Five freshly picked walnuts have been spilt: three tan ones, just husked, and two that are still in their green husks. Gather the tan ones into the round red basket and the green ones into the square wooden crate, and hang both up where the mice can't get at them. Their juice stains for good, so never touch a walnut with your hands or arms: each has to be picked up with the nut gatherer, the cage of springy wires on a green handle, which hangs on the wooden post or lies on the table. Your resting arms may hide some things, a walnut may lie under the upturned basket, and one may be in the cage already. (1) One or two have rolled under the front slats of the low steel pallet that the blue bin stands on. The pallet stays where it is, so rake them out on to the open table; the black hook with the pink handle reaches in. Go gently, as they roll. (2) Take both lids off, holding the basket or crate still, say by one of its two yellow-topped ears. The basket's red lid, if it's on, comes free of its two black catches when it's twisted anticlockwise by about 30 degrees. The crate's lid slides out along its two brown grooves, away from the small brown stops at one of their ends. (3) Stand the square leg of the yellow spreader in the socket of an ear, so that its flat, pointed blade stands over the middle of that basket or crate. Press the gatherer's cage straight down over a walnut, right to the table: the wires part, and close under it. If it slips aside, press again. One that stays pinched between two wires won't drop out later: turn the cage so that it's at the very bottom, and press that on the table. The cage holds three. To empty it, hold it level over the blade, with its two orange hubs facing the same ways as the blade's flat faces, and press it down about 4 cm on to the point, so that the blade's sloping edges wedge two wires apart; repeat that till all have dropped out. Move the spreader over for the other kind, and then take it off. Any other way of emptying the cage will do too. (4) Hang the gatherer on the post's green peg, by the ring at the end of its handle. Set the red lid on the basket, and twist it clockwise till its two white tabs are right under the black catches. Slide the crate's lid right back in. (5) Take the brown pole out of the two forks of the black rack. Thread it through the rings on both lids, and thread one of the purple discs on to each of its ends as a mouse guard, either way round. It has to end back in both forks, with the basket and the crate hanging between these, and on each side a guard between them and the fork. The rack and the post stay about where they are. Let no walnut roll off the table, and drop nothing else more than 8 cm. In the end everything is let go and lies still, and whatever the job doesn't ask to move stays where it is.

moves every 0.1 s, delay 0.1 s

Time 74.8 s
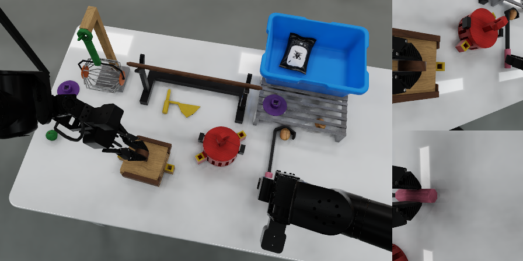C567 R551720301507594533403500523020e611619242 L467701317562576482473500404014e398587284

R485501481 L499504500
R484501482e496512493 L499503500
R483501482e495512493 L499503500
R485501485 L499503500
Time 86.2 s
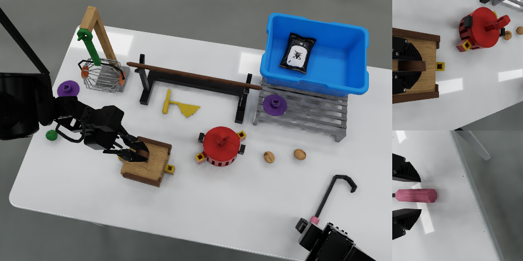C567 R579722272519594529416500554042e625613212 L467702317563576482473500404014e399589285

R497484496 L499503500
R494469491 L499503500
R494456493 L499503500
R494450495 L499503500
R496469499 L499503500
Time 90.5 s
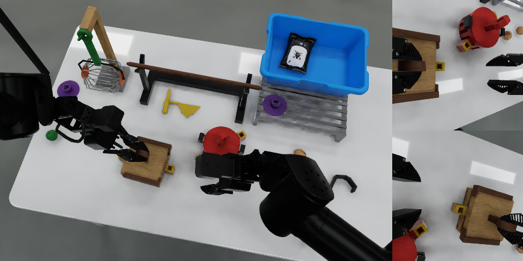C567 R505707303450586512507490599042e589645232 L467702317563576482473500404014e399589285

R477506511497509508500 L499503500
R477507509497508508500 L499503500
R489505505498504504500 L499503500
R491504504498504503500 L499503500
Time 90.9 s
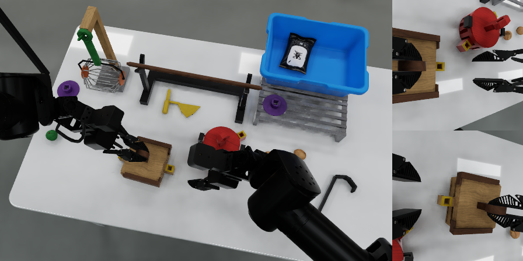C567 R498709307444581515517494598042e582648231 L467702317563576482473500404014e399589285

R488503505498504504500 L499503500
R487503504498504504500 L499503500
R491503504499504503500 L499503500
R492502502499503503500 L499503500
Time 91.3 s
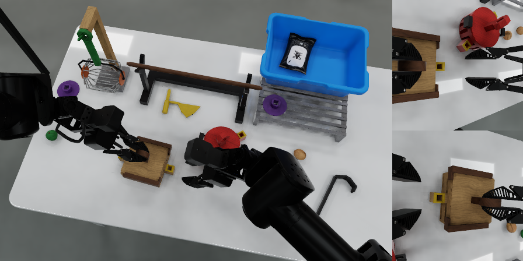C567 R494709309441579516523497597042e578650231 L467702317563576482473500404014e399589285

R492503502499502503500 L499503500
R492502503499502503500 L499503500
R492502502499503502500 L499503500
R494502501499502502500 L499503500
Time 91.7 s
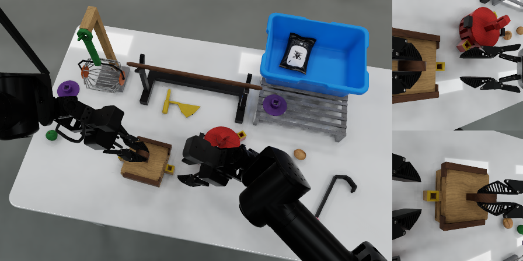C567 R491710310439577518527499596042e576651231 L467702317563576482473500404014e399589285

R496501499 L499503500
Re502498503 L499503500
R498500499e502498503 L499503500
L499503500
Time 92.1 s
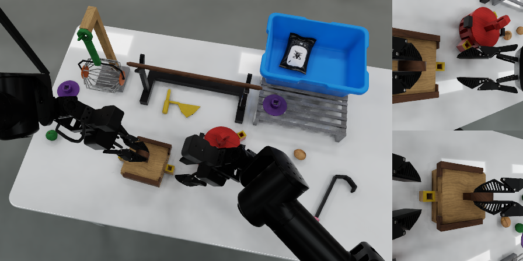C567 R490710310437576517527500596042e576651231 L467702317563576482473500404014e399589285

L499503500
L499503500
L499503500
L499503500
L499503500
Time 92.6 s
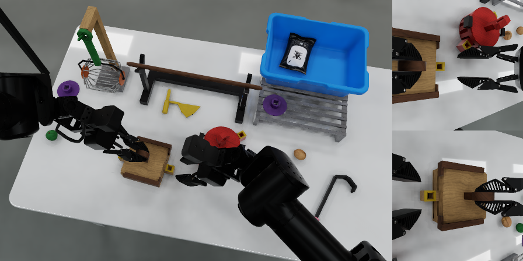C567 R490710310438576517527500596042e575651231 L467702317563576482473500404014e399589285

L499503500
L499503500
R495506502 L499503500
R490513504 L499503500
R488515503 L499503500
R491512503 L499503500
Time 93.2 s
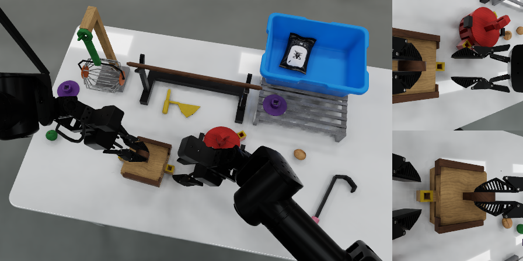C567 R487714311437576517527500596042e573651232 L467702317563576482473500404014e399589285

R493510503 L499503500
R496506502e501496508 L499503500
R497505501e503496508 L499503500
R499505503 L499503500
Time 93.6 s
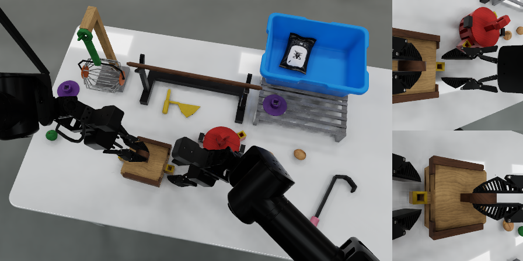C567 R485717312437576518527500596042e571650234 L467702317563576482473500404014e399589285

R497506501 L499503500
R495505501 L499503500
R495506501 L499503500
R496505501 L499503500
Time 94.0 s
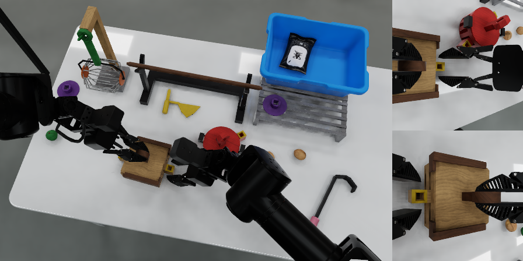C567 R483719312438576517527500596042e571650235 L467702317563576482473500404014e399589285

R498502501500500499467e502496507 L499503500
R499500501500500499467e503496506 L499503500
R502500502500500499475 L499503500
R501501499500500500490 L499503500
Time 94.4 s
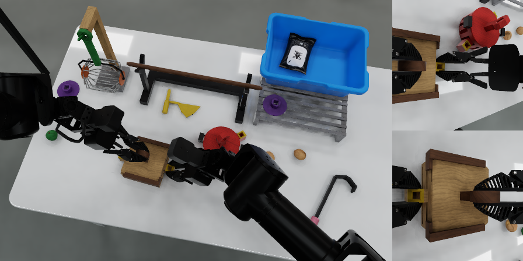C567 R482720313438577518527500596020e570649237 L467702317563576482473500404014e399589285

R501501499500500500490 L499503500
R500501499500500500490 L499502500
L499502500
L499502500
L499503500
L499503500
L499502500
L499502500
L499502500
L499503500
L494502502
L488501503
L482501505
L479501507
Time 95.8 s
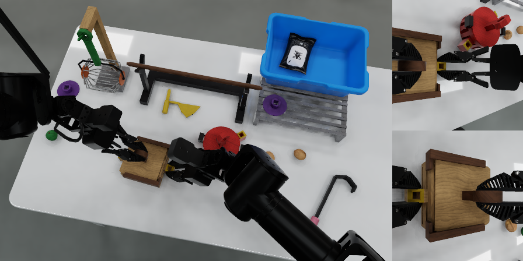C567 R482720313438576518527500596020e571649237 L464702317562576482472500404014e398589284

L474501508
L470501510
L468501511
L468501511
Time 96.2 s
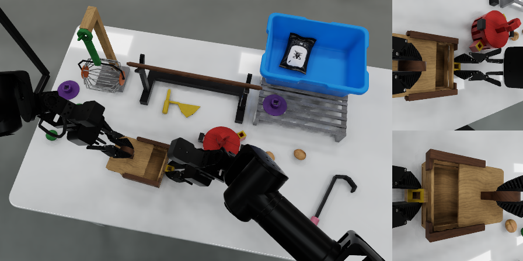C567 R482720312438576518527500596020e571649237 L454702320562576482472500404014e396591282

L469501510
L470501510
L481501506e495508494
L484495505e492503493
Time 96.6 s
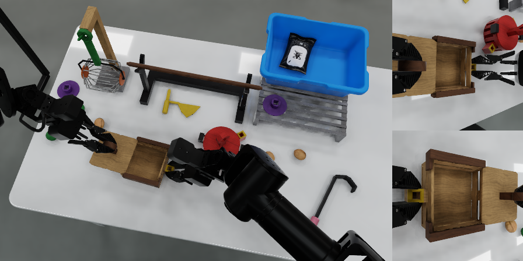C567 R482720312438576518527500596020e571649237 L443702323562576482472500404014e394594280

L482489505
L487479506
L496470504
L502479501
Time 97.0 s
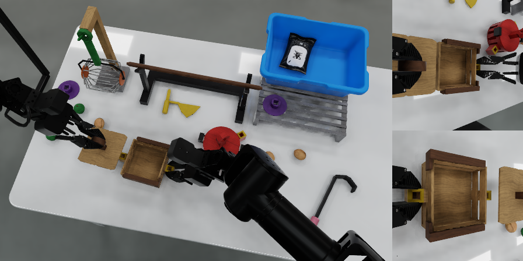C567 R482720312438576518527500596020e571649237 L438694325562577482473499404014e391592278

L502492500
hold
hold
hold
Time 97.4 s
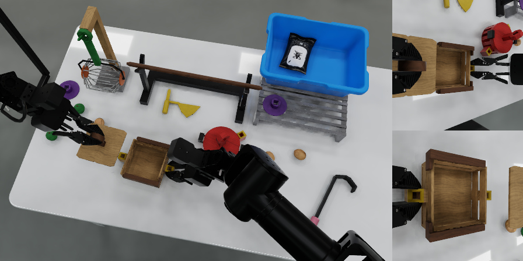C567 R482720312438576518527500596020e571649237 L439692325562576483473500404014e389590276

R501500501500500500524 L491508490
R501500501500500500523 L482516481
R499498501500500501519 L483515484
R503488500500499501508 L484515485
